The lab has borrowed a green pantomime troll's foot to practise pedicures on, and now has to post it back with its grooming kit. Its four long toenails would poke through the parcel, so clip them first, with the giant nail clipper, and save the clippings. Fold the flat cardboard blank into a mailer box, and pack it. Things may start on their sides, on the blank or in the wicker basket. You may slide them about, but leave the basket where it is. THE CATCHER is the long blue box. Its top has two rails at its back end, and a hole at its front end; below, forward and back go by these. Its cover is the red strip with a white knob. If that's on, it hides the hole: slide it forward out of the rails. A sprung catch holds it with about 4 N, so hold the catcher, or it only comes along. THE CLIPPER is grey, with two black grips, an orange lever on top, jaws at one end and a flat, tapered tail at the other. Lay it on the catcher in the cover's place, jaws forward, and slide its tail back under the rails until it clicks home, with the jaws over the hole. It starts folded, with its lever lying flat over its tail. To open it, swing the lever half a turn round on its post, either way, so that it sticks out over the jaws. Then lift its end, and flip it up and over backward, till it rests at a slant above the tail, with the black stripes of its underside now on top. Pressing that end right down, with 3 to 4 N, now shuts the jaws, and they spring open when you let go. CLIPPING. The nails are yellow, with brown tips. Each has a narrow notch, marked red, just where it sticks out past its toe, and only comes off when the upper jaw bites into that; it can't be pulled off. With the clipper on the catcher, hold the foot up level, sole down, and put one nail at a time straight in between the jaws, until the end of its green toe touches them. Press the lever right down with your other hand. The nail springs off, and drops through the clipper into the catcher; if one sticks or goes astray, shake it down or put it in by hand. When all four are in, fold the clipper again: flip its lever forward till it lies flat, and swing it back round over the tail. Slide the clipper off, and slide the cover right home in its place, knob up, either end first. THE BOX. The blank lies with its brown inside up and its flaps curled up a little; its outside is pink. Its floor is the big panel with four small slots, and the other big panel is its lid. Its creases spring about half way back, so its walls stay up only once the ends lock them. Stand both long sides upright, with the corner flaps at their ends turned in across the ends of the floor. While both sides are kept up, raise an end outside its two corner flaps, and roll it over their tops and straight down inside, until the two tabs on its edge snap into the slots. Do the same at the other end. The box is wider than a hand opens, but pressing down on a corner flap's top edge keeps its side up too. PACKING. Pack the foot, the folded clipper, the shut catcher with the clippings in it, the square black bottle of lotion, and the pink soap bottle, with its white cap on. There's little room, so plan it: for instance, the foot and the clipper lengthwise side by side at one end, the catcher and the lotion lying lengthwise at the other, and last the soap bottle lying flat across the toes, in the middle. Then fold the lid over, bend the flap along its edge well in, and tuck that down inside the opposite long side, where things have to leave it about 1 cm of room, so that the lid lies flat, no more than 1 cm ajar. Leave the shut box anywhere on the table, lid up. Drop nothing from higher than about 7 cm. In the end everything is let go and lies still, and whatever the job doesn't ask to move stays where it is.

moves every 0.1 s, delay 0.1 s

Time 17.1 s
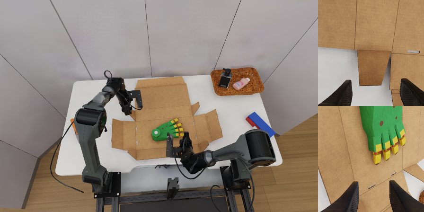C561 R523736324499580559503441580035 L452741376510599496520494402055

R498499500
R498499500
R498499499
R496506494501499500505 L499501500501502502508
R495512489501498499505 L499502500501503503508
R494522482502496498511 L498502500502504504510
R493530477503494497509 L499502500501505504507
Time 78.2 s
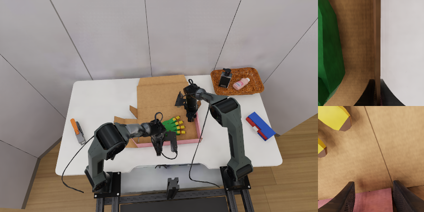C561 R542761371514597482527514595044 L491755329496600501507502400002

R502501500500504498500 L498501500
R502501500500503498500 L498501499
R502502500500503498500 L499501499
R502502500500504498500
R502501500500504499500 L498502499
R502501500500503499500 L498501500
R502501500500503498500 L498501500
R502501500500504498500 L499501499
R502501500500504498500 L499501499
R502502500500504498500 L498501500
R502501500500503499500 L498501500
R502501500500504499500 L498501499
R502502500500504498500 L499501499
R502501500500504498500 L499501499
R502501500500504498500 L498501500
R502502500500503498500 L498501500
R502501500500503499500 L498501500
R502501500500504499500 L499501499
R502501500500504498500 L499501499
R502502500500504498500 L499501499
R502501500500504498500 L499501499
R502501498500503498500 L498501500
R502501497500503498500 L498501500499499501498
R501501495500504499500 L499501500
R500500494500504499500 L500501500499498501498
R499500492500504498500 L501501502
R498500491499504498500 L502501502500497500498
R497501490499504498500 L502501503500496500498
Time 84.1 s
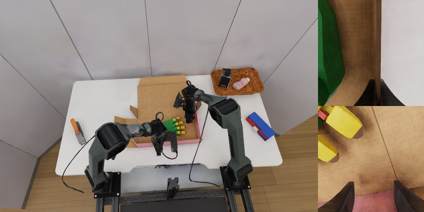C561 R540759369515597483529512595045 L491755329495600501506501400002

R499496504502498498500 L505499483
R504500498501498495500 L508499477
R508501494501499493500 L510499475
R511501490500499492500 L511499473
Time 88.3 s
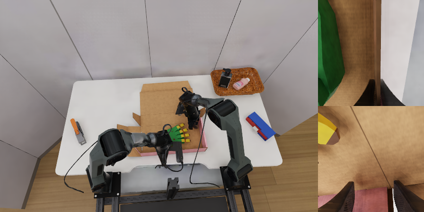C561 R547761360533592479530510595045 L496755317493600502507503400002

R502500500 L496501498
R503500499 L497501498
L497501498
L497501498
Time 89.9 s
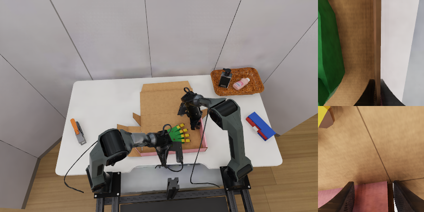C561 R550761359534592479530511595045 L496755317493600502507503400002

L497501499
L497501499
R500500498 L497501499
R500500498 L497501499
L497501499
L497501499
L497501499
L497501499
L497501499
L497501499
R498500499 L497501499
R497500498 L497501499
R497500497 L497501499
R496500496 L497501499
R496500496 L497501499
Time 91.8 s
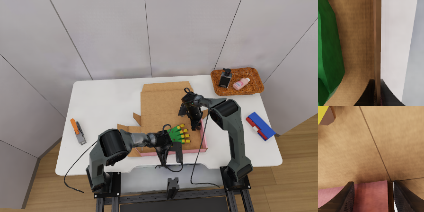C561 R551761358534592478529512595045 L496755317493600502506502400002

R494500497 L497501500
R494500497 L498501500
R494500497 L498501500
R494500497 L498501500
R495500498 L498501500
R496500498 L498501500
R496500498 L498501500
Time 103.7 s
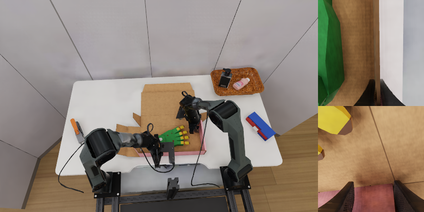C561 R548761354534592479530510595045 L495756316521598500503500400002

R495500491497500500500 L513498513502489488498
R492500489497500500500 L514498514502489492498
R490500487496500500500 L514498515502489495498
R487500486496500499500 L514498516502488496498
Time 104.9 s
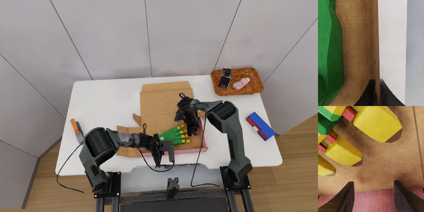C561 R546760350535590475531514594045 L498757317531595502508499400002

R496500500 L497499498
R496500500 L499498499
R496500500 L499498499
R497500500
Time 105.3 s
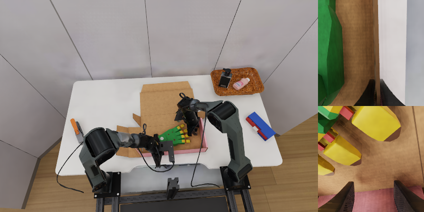C561 R546760350535590475532514594045 L497757317531595502507500400002

R496500500
R497500500
R497500500
R496500500
R497500500
R497500500
R497500500
R496491500503499501500 L500500500500499500522
R495482500505499503500 L500500500500499500522
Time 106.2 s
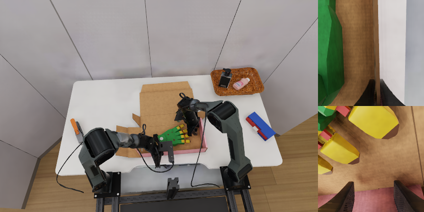C561 R546760350535590475531514594045 L497757316531595502508500400006

R495469500508499504500 L502499501500500499514
R495461501510500505500 L505497503
R495464501509500505500 L506496504502502498500
R503462499510501505500 L506487504
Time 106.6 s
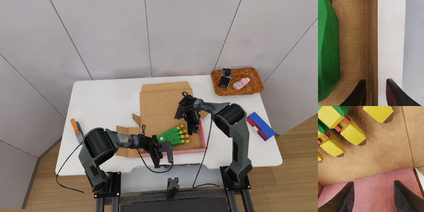C561 R544750350530594484530507595045 L495757315529596501509498400023

R510459497511503505500 L506478504
R524470496508505504505 L506468504
R535483497506508503505 L508462506502501497500
R542494497503508502500 L510461507502501497500
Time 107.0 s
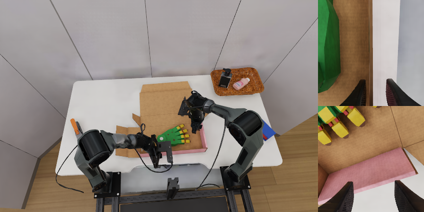C561 R548739349523597492534500594048 L494752314528596500509498400023

R542499499503508502506 L509466508501499497500
R541500501504507503506 L509470509500497496500
R542500501505507503500 L508473510500496496500
R529500503504504502500 L509478510501497496500
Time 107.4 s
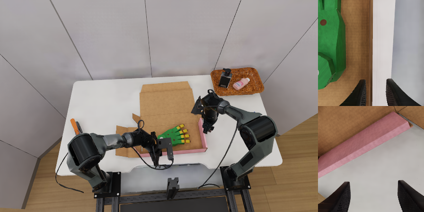C561 R563738347520597490545500589055 L495744315529596499512496401023

R529499503504504502505 L508480512499495494500
R534499502504505503505 L508480514497492493500
R541500501504507503500 L508478516495489492500
R529500501503505502500 L510481513497493493500
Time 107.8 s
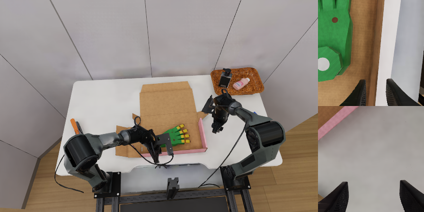C561 R574738347517598491552499586059 L494740317530595498520491402023

R528500501503505502505 L510482513497492493500
R532500501504506503505 L509482514496491493500
R540500500504508503500 L509481515495489492500
R528500501504505503500 L509483513497492493500
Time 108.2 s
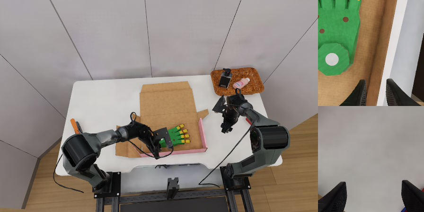C561 R586738346514599492559498581064 L493738320534594495531484406023

R528500501504505503505 L510483513497492492505
R532500501504506503505 L509482515497491492505
R539500500504508503500 L509481516496489492500
R528499502503505502500 L509483514498492493500
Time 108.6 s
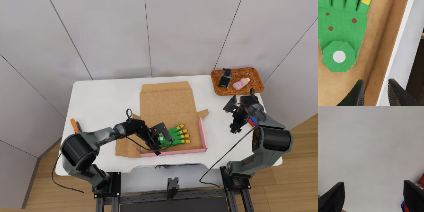C561 R597738345511599492565499576068 L493736322538592492541476412027

R530499504504505502505 L509483514497491493500
R535499505504506502505 L508482516496490492500
R542500504504508503500 L508480517495488492500
R531500505504505502500 L508482515497491493500
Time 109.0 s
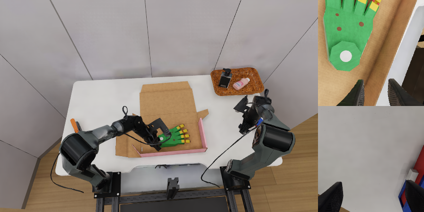C561 R608738344507599493571500570073 L493734325543590491549468419027

R532500505504505502505 L508483515497491493500
R536500504504507502505 L507482516497490493500
R543500503504508502500 L507481517496488492500
R531500503503506501500 L508483515498491493500
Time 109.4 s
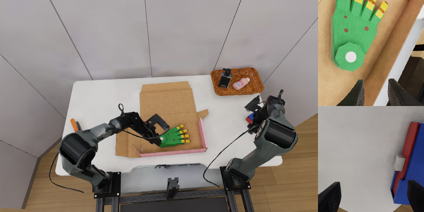C561 R619738344504600495577500564077 L492731327547588490557461428027

R532501502503505502500 L508482516497490493505
R536501502503507502500 L507480518495488492505
R536500501503507502500 L507480517495488492500
R531500500502506502506 L506479520494486492500
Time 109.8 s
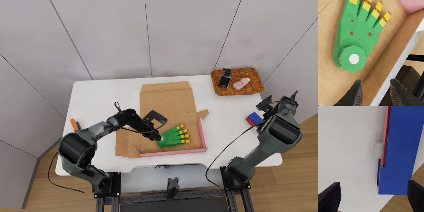C561 R631738345502600498581499558077 L492729330552585490564453439032

R528500500501505503506 L505478522493483491500
R518500500501503502500 L505477523491481491500
R509500501 L505476524491480491500
R503500502 L505476525491480490505
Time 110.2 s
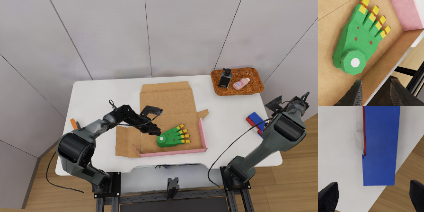C561 R639738344501600499584500554083 L492725335559580492571443459032

R502500502 L504476525491480490505
R502500502 L505480519495487492500
R502500502 L505481518496488493500
R502500502 L504481517496489494500
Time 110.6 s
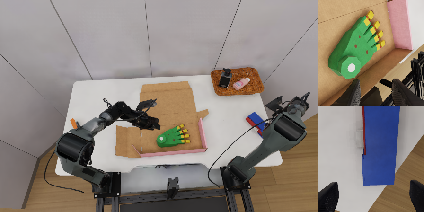C561 R639738344501600499584500554083 L491721340565575495574435482036

R502500502 L504481518496489494500
R501500502 L504483516498492494500
L504484515499493494500
L504484515500493494500
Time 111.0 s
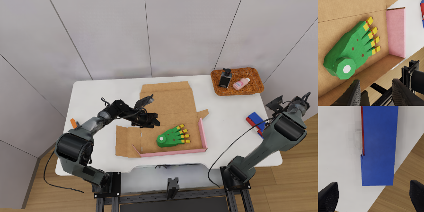C561 R639738345500600499585500553083 L491719342568573497573432495036

L504484515499492495500
L504484515499491495500
L504484514500493495500
L504485513502496496500
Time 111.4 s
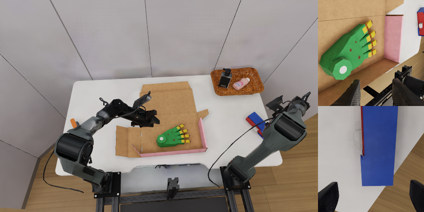C561 R639738345500600500585500553083 L490718344570571499571430506036

L504486511504498496500
L505487510505499497500
L505488509505500497500
L504488509505500497500
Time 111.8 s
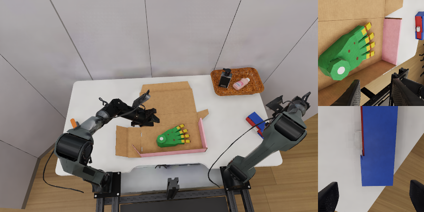C561 R639738345500600500585500553083 L491717345571570500570429509036

L504488510505500497500
L504488510505500497500
L504488509505500497500
L504488509505500497500
L504488509505500497500
L504488509505500497500
L504488509505500497500
L504490507504500498500
L502493505503500499500
L501497503
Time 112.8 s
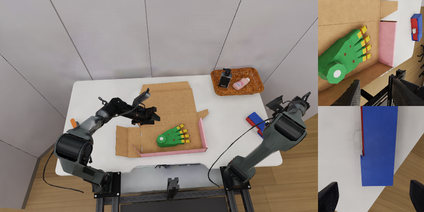C561 R639738345500600500585500553083 L491715347572569502569428507036

L500498502
L500498502
L500498502
L500499502
L500499502
L500499502
L501498502
L501498502
L500499501
hold
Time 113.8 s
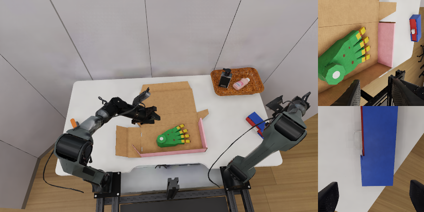C561 R639738345500600500585500553083 L491715347573569503568427506036

hold
R502508499
R504515499
R506526497
R508531496
R507527496
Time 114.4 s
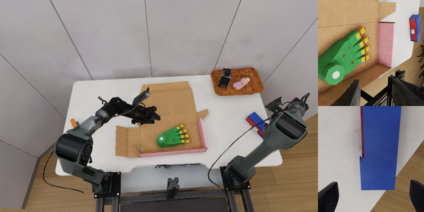C561 R640743344499600498584502554083 L491714347573569503568427506036

R506524497
R504521498
R503520498
R502517498
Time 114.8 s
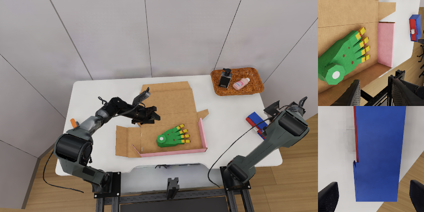C561 R641750344499600499584502554083 L491714347573569503568427506036

R502513498
R502511499
R501511498
R501511498
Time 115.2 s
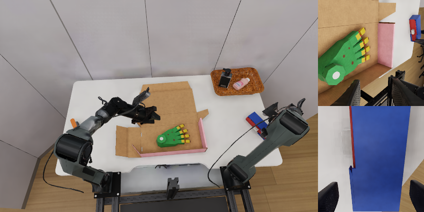C561 R641754344499600499584502554083 L491714347573569503568427506036

R500512498
R501510498
R500507498
R501505498
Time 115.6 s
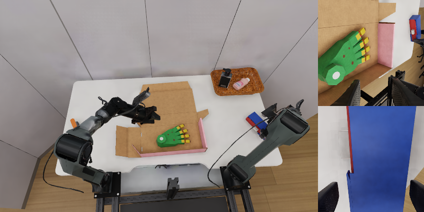C561 R641757344499600499584502554083 L491714347573569503568427506036

R501503498
R500503498
R500503498
R500503498
R501502498
R501502498
R501502498
R501502498
R500502498
R500502498
hold
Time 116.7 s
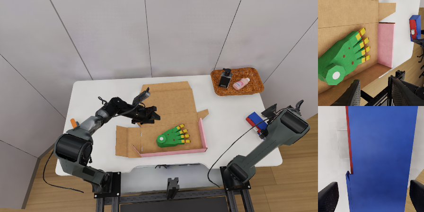C561 R641757343499600499584501554083 L491714347573569503568427506036

hold
hold
hold
hold
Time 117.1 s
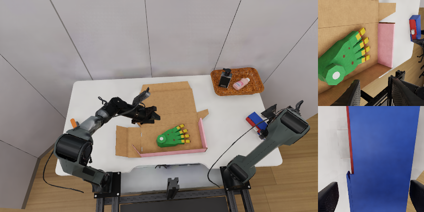C561 R641758343499600499584501554083 L491714347573569503568427506036

hold
R500500501500500500460
R501500501500500500460
R500500501500500500460
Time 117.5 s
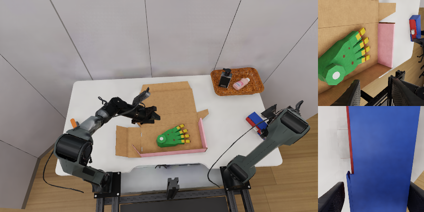C561 R641758343499600499584501554062 L491714347573569503568427506036

R500500500500500500460
R500500500500500500460
R500500501500500500460
hold
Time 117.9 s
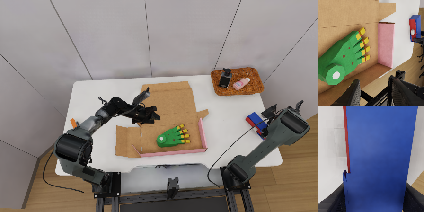C561 R641758343499600499584501554056 L491714347573569503568427506036

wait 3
R500491500
R500482500
R499464501
R498448501500501500490
R487441501500502502490
R474440501499503504490
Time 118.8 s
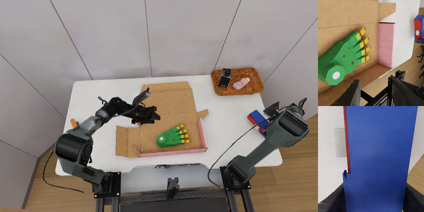C561 R641748343499600499585502553056 L491714347573569503568427506036

R464452500498504506490
R459462502499504506490
R463471502499504505490
R460480500499504506490
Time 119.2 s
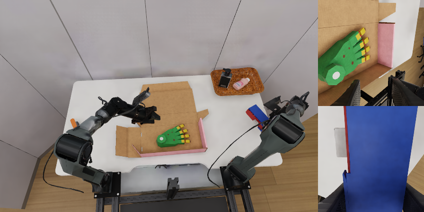C561 R631734343494600498586506550056 L491714347573569503568427506036

R456486499498504507490
R452489498498505508490
R466492499498504506490
R466494499499504505490
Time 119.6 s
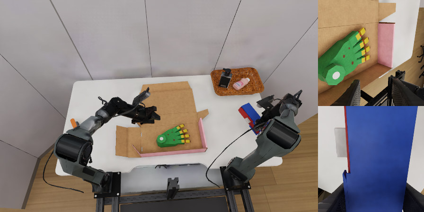C561 R618730342487599496588513546056 L491714347573569503568427506036

R462495499499504505490
R454495499499504506490
R466495499500503505490
R466495499500503505490
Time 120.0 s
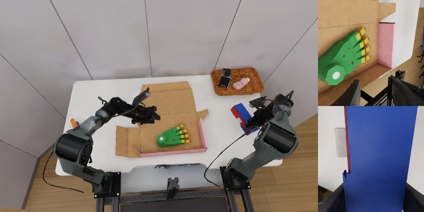C561 R607730342482598495589518542056 L491714347573569503568427506036

R461495499499503506490
R454495499499504507490
R466495499499503506490
R466495498498503506490
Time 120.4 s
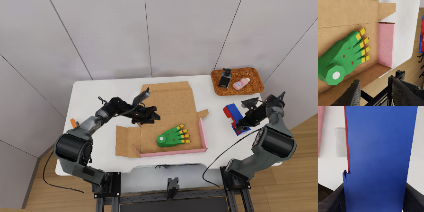C561 R595730341476597495589524538056 L491714347573569503568427506036

R462495499498504507490
R454495498497504508490
R466495498498503506490
R465495498498503506490
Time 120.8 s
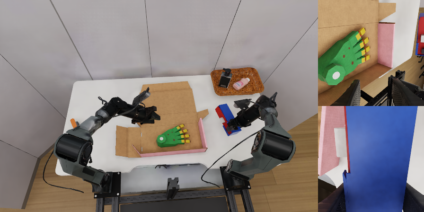C561 R584730341470595494589530533056 L491714347573569503568427506036

R461496498498504506490
R454496498498504507490
R468496500499503505490
R468496501500503505490
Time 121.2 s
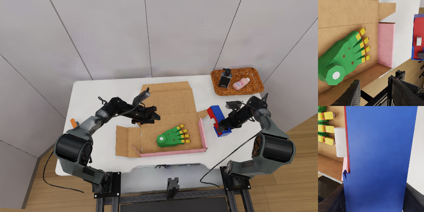C561 R572730339464593491588537529056 L491714347573569503568427506036

R464496502500504505490
R456496501500505507490
R468496501500504505490
R467496501500504505490
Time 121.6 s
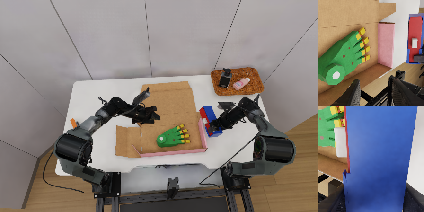C561 R561730338458590491587543524056 L491714347573569503568427506036

R463496502501504506490
R456496501500504507490
R468495502501504505490
R467495502500504505490
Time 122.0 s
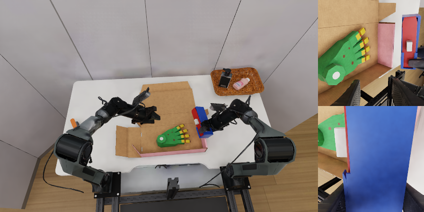C561 R549729338453588491585548520056 L491714347573569503568427506036

R463497502500504506490
R455497501499504507490
R468498501499504506490
R467498501499504506490
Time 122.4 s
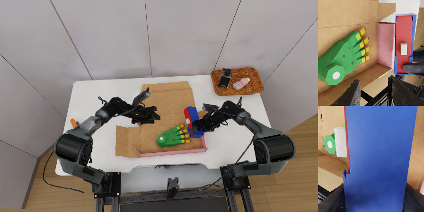C561 R538729337447585492583553516056 L491714347573569503568427506036

R463498500499504506490
R456498501499504507490
R468498501499504505490
R471497502500503505490
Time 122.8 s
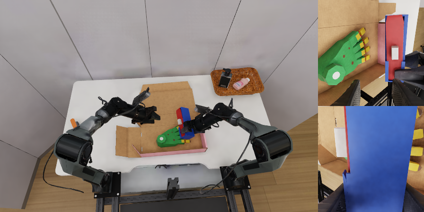C561 R526729336442581493580558511056 L491714347573569503568427506036

R472497502500503504490
R472496502500503505490
R474495503500503504490
R478495504501502504490
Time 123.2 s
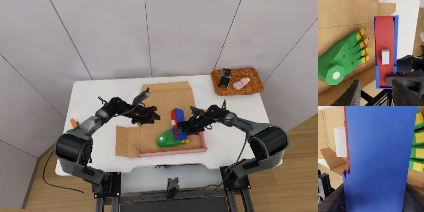C561 R519730335439579493579561507056 L491714347573569503568427506036

R485494505502501503490
R487494505502501503490
R487494505502500503490
R486494504502500503490
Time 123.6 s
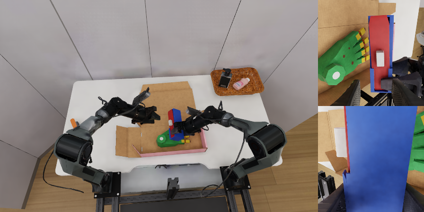C561 R515730335438578494578563505056 L491714347573569503568427506036

R486493504502500503490
R486493504502500503490
R486493504502500503490
R489494504502500502490
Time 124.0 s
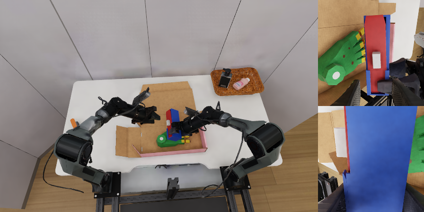C561 R512730335436577494577564504056 L491714347573569503568427506036

R492494504502500502490
R494494504
R494493504502499502490
R495494504502499502490
